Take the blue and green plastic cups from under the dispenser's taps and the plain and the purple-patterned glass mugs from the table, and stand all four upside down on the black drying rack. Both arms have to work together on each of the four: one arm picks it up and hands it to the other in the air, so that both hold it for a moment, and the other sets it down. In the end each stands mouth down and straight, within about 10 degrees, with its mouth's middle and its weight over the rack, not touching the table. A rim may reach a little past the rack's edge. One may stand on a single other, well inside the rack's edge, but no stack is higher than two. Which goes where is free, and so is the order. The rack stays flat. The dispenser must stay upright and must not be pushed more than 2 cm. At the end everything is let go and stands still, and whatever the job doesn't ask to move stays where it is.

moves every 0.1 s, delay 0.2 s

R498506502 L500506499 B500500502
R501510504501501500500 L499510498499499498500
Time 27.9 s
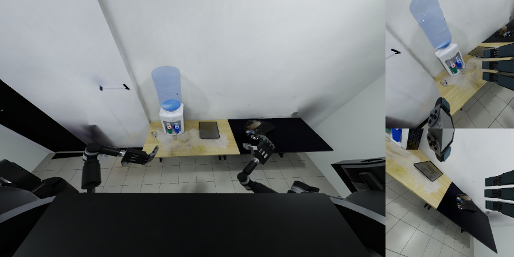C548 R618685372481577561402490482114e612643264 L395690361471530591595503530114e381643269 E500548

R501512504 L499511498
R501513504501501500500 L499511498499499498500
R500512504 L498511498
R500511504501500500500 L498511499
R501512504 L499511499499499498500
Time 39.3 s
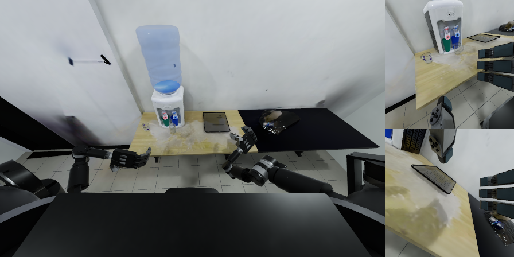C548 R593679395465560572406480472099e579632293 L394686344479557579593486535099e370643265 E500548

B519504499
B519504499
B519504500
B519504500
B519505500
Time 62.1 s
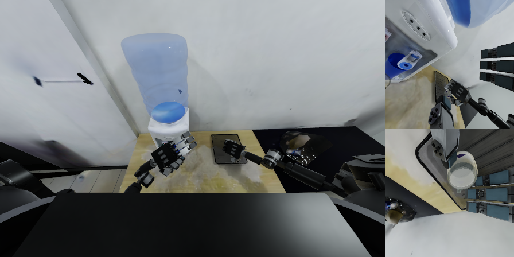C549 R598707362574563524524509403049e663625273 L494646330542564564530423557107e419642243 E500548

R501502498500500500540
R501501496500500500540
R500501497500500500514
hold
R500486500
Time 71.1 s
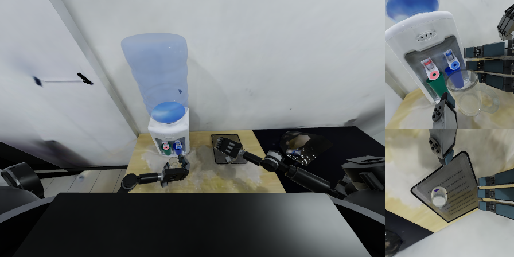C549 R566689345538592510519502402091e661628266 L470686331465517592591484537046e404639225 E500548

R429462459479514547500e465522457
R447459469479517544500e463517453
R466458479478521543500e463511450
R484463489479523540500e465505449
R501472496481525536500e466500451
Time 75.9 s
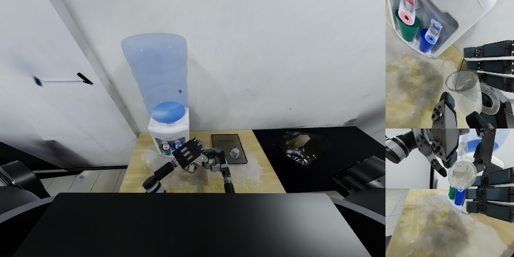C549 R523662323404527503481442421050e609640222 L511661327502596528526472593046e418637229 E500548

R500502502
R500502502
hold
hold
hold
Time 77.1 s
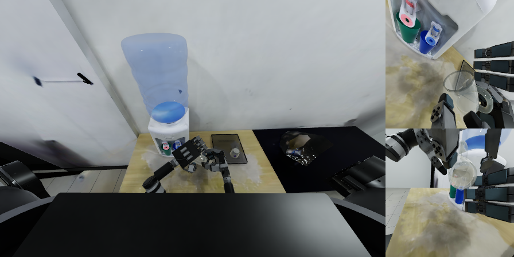C549 R523664323404528502481441421043e609640223 L511661328502596529525471593091e418637228 E500548

L500502497
L500501498e493503502
Le492504503
hold
hold
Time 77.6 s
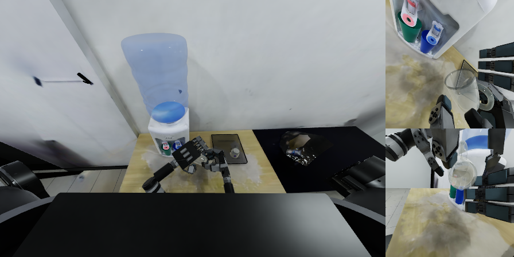C549 R523664323404528502481441421043e609640223 L511661326502596529525472593102e417637228 E500548

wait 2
R514525510501498494500e511505512
R546570531500496484500e530511534
R560577538499496482500e534510537
R535538522500499490500e517504519
R508506506
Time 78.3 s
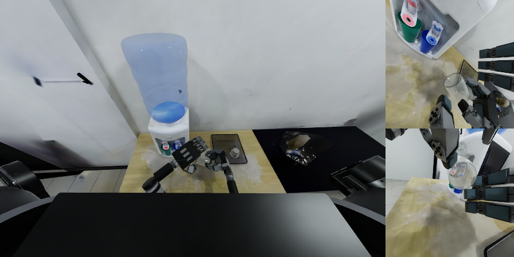C549 R534682331409541498477444421042e615642230 L510661326501596529525472593102e416637228 E500548

hold
hold
hold
hold
hold
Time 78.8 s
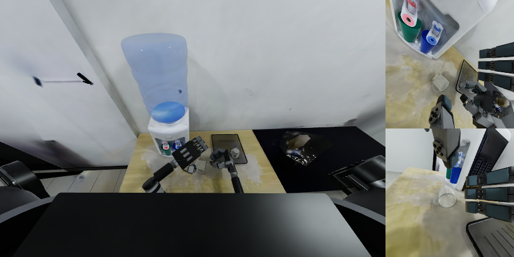C549 R540686335411545498474446420042e619643234 L510661326501596529525472593102e416637228 E500548

hold
L494502501e497501499
L480505504503500501500e491502497
L462507507508501504500e482503494
L447509507511503506500e475503493
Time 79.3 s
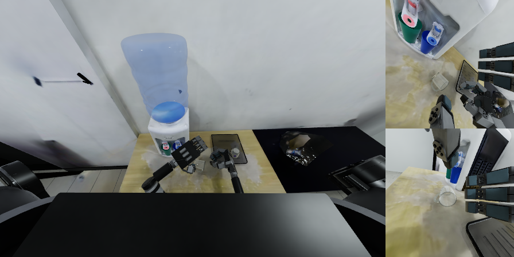C549 R540687335411545498474446420042e619643234 L508662327501595530525471592102e414638228 E500548

L437509504513505509500e469503492
L433507497514508511500e464502491
L435505490515511514500e462500492
L441503483514513515500e462498493
L448503478512514515500e464497494
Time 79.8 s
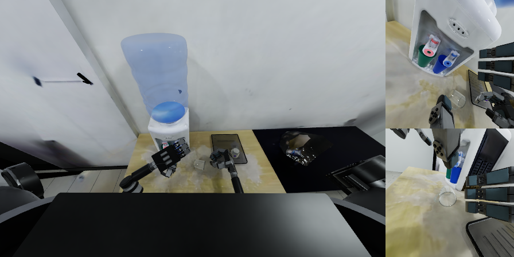C549 R540687335411545498474446420042e619643234 L478665329492586551538455581102e400639224 E500548

L457503479509513515500e469496496
L468503481506511512500e476497498
L482503488504507507500e486498499
L494502495501503503500e495500500
hold
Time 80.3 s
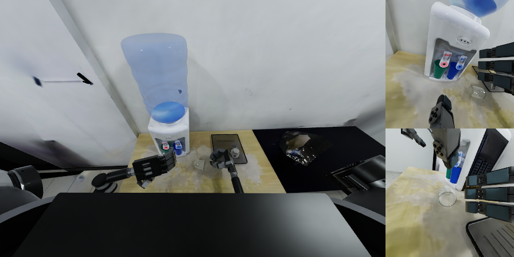C549 R540687335411545498474446420042e619643234 L455666319486572568565455561102e384637222 E500548

hold
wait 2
L494500500502503503500e496502504
L479501500505510510500e484504516
L461504500506516519500e471506529
L446507502506517526500e466505536
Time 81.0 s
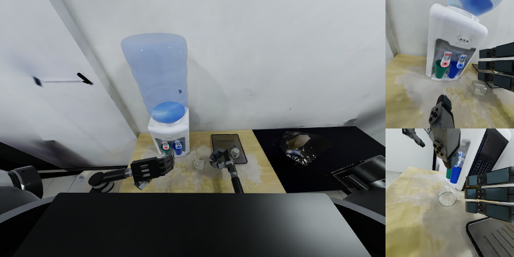C549 R540687335411545498474446420042e619643234 L451666318486570570571458556102e381637224 E500548

L445506502505515526500e469502534
L460504503503509518500e479500524
L483502502501503508500e492500510
L496500502
hold
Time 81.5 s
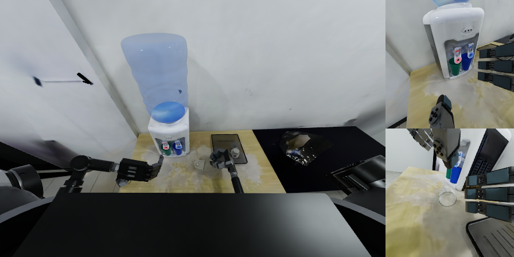C549 R540687335411545498474446420042e619643234 L428669319480558579593485534102e368639238 E500548

hold
hold
R500501500500500500540
R500501500500500500540
R500500500500500500523
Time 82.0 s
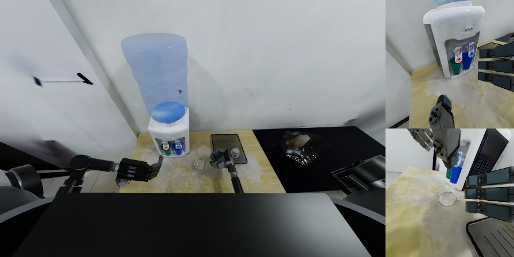C549 R540687335411545498474446420056e619643234 L428669320479557579593486534102e368639238 E500548

R500500500500500500511
hold
hold
hold
hold
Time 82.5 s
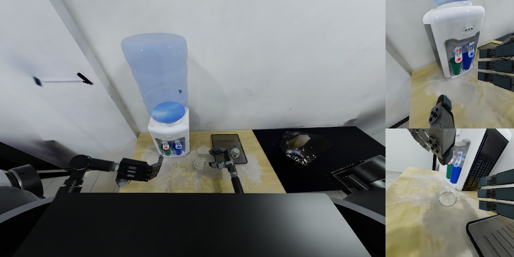C549 R540687335411545498474446420093e619643234 L428669320479557579593486534102e368639238 E500548

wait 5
R499501500500500499500e500501501
R496504500500499496500e497501501
R491507500500498491500e493501500
R487510500501498486500e490501499
R486512500501498484500e487501499
R484513500501497482500e485501499
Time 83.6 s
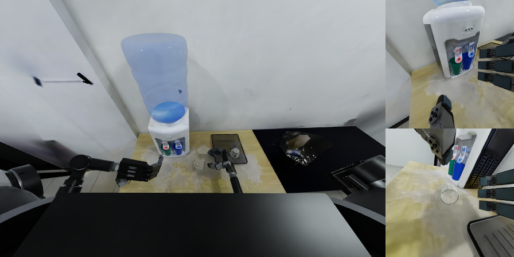C549 R537689334416555496470449419093e618643234 L428669320479557579593486534102e368639238 E500548

R485512501501497480500e484500499
R487511501502497478500e484500499
R488510501502496477500e484500499
R490509502502496478500e483499499
R493507502502497479500e484499499
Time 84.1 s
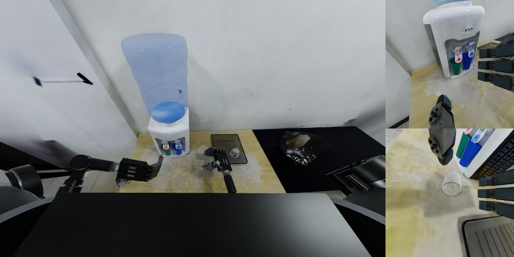C549 R531696334440580494459463417093e610643234 L428669320479557579593486534102e368639238 E500548

R495505502502497480500e485499499
R496502502502497483500e487499499
R497501502502498486500e489499500
R498500502502498490500e492499500
R499500501501499494500e496500500
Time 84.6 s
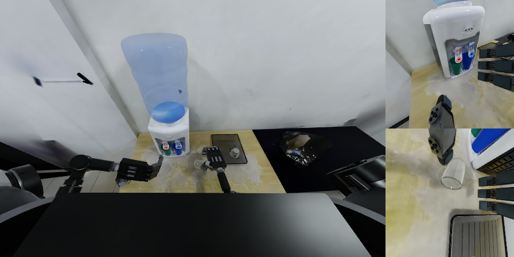C549 R528699336479598495453486413093e602643233 L428669320479557579593486534102e368639238 E500548

Re498500500
hold
hold
hold
hold
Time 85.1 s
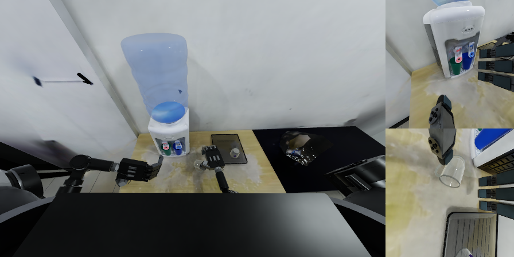C549 R528699337487599497453491412093e600642233 L428669320479557579593486534102e368639238 E500548

R497505499
R494511498500499501500
R494512498
R495512498
R495511498
R496511499
R497513499
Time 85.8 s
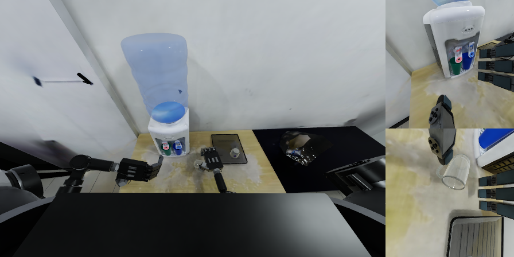C549 R525704336486599496454490412093e598643236 L428669320479557579593486534102e368639238 E500548

R498514499
R498513500
R498511501
R499509500
R499508500
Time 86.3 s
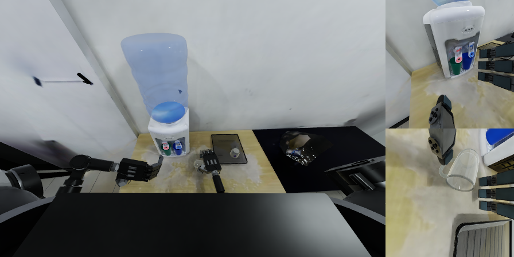C549 R524711335486599496454490412093e596643240 L428669320479557579593486534102e368639238 E500548

R500505502500499500478
R502501504500499500478
R502501503500500499479
R501500501500500499475
hold
